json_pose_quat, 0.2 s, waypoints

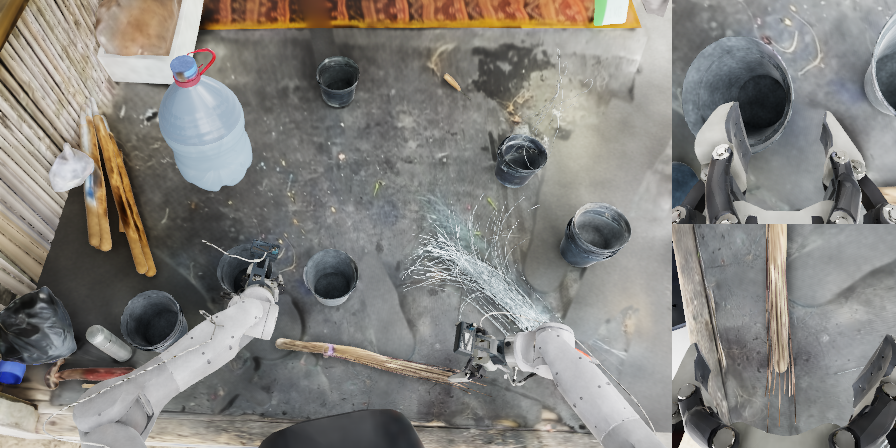R 361 -262 154, 13 74 -66, 96 -25 -10, 125. L 556 199 159, 69 2 -72, -15 -97 -18, 63. Camera 79 -3 1352, 47 2 -88, 2 -100 -1
{"right": {"position": [0.361, -0.262, 0.154], "rotation": [0.288, -0.733, -0.539, -0.298], "gripper": 0.125}, "left": {"position": [0.556, 0.199, 0.159], "rotation": [0.055, -0.922, 0.106, -0.369], "gripper": 0.063}}

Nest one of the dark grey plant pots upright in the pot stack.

{"right": {"rotation": [0.287, -0.733, -0.539, -0.298], "gripper": 0.126}, "left": {"position": [0.570, 0.197, 0.158], "rotation": [0.064, -0.924, 0.104, -0.363], "gripper": 0.055}}
